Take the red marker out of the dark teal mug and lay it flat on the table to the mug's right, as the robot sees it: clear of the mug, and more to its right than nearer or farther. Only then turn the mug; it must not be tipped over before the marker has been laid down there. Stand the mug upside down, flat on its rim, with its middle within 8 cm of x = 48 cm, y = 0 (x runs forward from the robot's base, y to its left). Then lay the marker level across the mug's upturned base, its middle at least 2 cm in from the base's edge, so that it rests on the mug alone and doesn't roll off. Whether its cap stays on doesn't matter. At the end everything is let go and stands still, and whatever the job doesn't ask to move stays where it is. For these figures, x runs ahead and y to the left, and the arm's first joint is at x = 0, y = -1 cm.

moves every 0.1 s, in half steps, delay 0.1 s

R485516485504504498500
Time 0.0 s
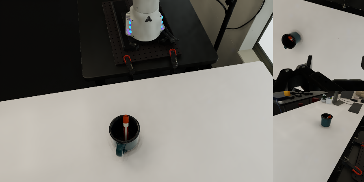C556 R550593393481597487589523540088e501537503

R470532469507508495500
R456546451510512494490
R448554437512512493490
R446558433512512493492
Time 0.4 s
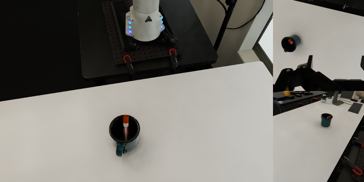C556 R545598389482598492591519536077e502535500

R461542449508508494500
R461542449509508496493
R459542448509508496493
R451548440508510494494
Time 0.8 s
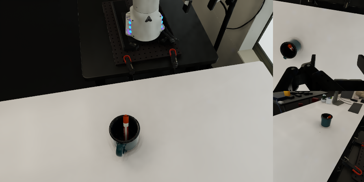C556 R539606382485599499594514531070e505532493

R457538449507508497500
R454542446507508497493
R453544444509508496493
R447546435509510496495
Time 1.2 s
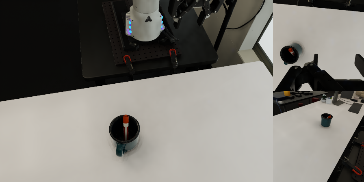C556 R532613375488599505596510526063e506529485

R457536444508508499500
R456536440510508498493
R454540437510508498493
R447544431512510497493
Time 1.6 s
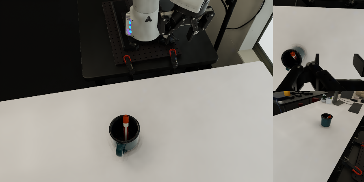C556 R526620369491599511598507521056e508527476

R455536439510508498500
R454540437510508498493
R455542434510508498493
R449548430512510497493
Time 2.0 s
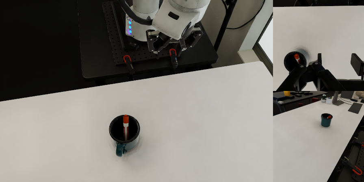C556 R519627362494598517599504515050e508526464

R458538441510508498500
R457542438510508498494
R456546436512508497494
R452550431512510497493
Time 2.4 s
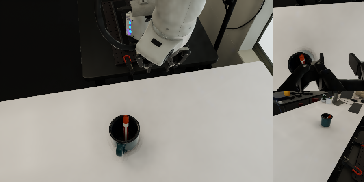C556 R512635356495597523599503510043e509527452

R462540440509508496500
R462544440511510495494
R461548438513510495494
R455552434514512496494
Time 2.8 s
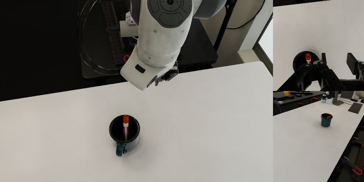C556 R506642349497596528600502505037e508530439

R463542446514510496500
R463544448514510496500
R463546446516510496500
R457552444517512495500
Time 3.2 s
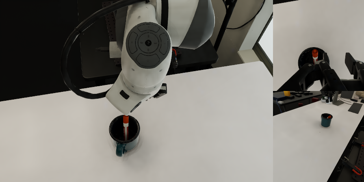C556 R499651342499594534600501500037e507535427

R465542452515510494500
R463548453516510496500
R466548455514510496500
R467548457514510496500
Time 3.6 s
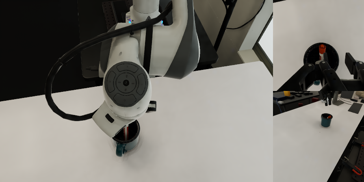C556 R493659336502592540600501494037e505542415

R471544462514510496500
R479528470510508498500
R485522474509506496500
R489516479507504497500
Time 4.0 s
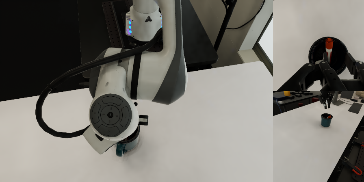C556 R490666333504590544600501490037e504549407

R490514482507504497500
R489512485506504498500
R490510487506504498500
R490510487506506498500
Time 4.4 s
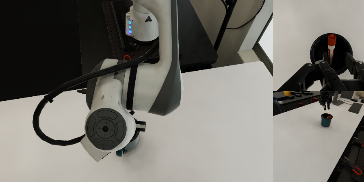C556 R488669332504589546599501489037e503552404

R491508489506506498500
R491508489506506498500
R494504490504504498500
R496498491
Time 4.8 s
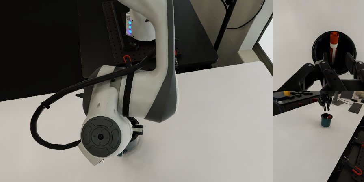C556 R487672331505588547599501488037e503555402

R500494494
R500492494
R500490496
R500492496
R500492496
R500492496
R500492496
R500492496
R500492496
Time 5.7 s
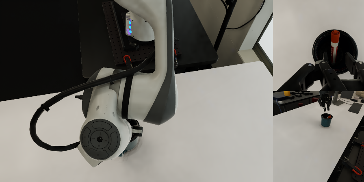C556 R487672330506588547599501487037e502555401

R500494496
R498496496
hold
hold
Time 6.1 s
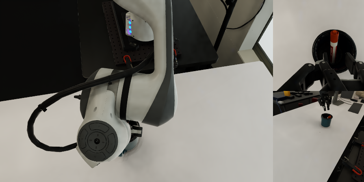C556 R487671330507588548599500486037e502556401

hold
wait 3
R506514510500494500500
R511530517500488500500
R514550529500484500500
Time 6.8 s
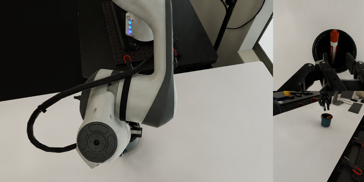C556 R487672330506587549599500488037e503556401

R512562534498484501500
R507562534498484501500
R500554532497488503500
R496542528497490503500
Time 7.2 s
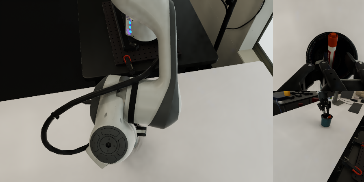C556 R490679334505586550600499492037e504557400

R494534522495492504500
R495526519495492504500
R494524518495492504500
R495518513494492502500
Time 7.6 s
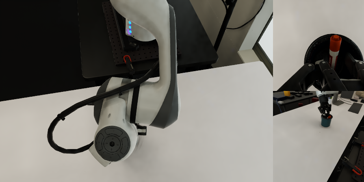C556 R490684337504586550600499493037e504558399

R496518512494492502500
R495518513496494502500
R495520515497494503500
R496516512497494503500
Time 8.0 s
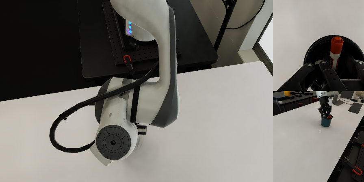C556 R490686338504586550600499494037e504558399

R495512509495494504500
R496508506494494502500
R496506506494494502500
R496506506496494502500
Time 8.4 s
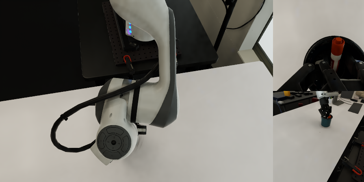C556 R490687338504586550600499494037e504558399

R496504506497494503500
R496504506497494503500
R496504506497494503500
R496504506497494503500
R496504506497494503500
R498504505496496502500
R500502504
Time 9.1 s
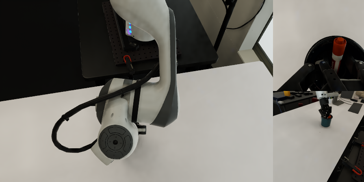C556 R489688339502587550600500496037e504558399

R500496504
R499494503
R499492503
R499492503
R498490505
R499486507
R499486507498500501462
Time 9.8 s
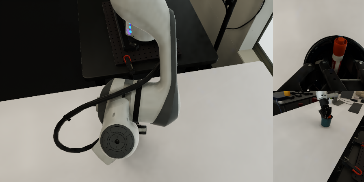C556 R489689339502587550600500496037e504558399

R498486505498500501462
R498486505497500499465
R500488504497500499474
R500488504497500499483
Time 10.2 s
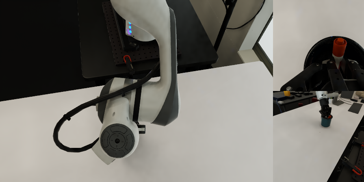C556 R489688339502587549600500496017e504557400

R500488504497500499483
R500488504497500499483
R500488504
R500490504
R500490504
R500490504
R500464504
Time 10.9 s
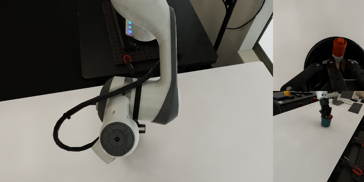C556 R489688339502587549600500496017e504557400

R499438503
R501396502
R502362506
R503358507
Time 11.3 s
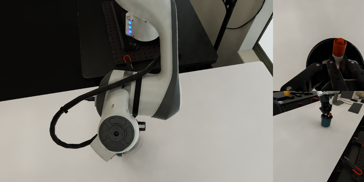C556 R489678338502588548600500497017e504552404

R501366508
R501412508
R500454506
R500486506
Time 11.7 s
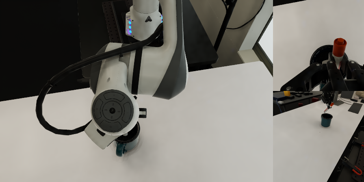C556 R489661338502589546600500496017e504546411

R500500506506500500490
R500500506506500500490
hold
hold
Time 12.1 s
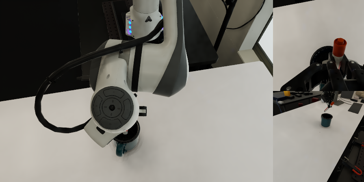C556 R489661339502588547600500496017e504545411

hold
R495496498503506507490
R489490489501514513490
R478490479498526520490
R472488468494534528490
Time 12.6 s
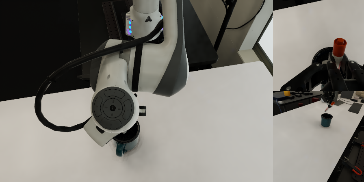C556 R488661339501588547600504492017e504545411

R462498461492540534490
R457510455490544534490
R458524450489546535490
R456534447489546535490
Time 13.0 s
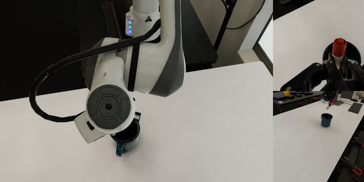C556 R483660335496590544594518471017e504546410

R456540447487546538490
R457542444487546536490
R458542446485546537490
R458542446485546537490
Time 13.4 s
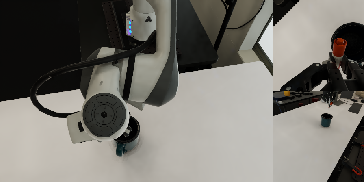C556 R477665330491591540581530450017e505549407

R456542447484546535490
R458542446484546535490
R457542449481546534490
R457542449481546534490
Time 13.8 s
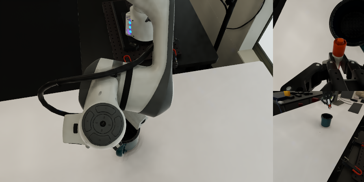C556 R471671325485592536562537431017e506553403

R458542450481546534490
R458544450480546534490
R459544448479546533490
R460544450479544533490
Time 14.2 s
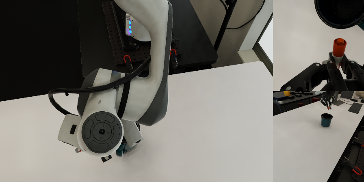C556 R466677320480593532538538415017e507557399

R458544450478544531490
R458544450476546532490
R458546450476546530490
R460546451476546530490
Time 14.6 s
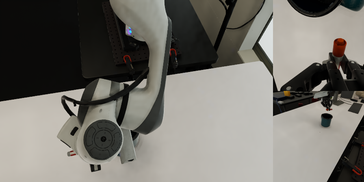C556 R460683315473592528513532406017e509562396

R462548451475546528490
R465548452472546527490
R465550452471546525490
R467550453471546525490
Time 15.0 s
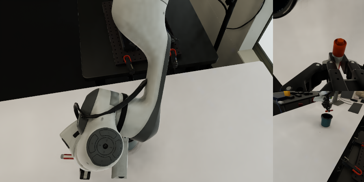C556 R455690311467591523488520403017e510568392

R471552456472544522490
R477552460474538520490
R484542466480528515490
R488536470485520511490
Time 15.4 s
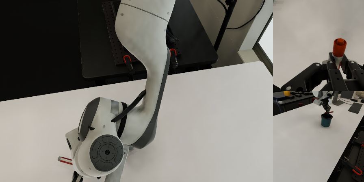C556 R451697308462590520468508406017e512574389

R493530473488516507490
R494526474490512506490
R495524478489510505490
R496522480491508504490
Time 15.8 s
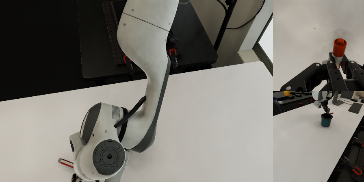C556 R450700307460590519463503407017e513577388

R499522481493506503490
R499520483494504502490
R499518483494504502490
R499518483494504502490
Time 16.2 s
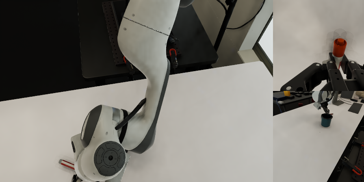C556 R450703307460590519462502408017e513579387

R499514483494504502527
R499510483496502500527
R499506483496502500527
R499506483496502500519
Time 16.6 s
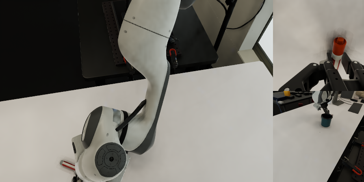C556 R450704306460589519461502408034e513580387

R499506483496502500510
R500506485
R500506485
R498508486
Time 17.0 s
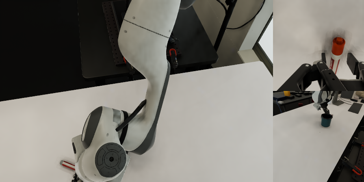C556 R450704306460589519461502408044e513580387

R498508486
R498508486
R498506486
R498506486
R499506487
R499506487
R500504489
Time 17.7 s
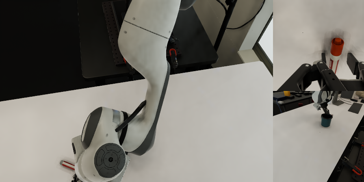C556 R450704306460590518461501408044e513580387

R499504492
R500502494
R500502494
R500502494
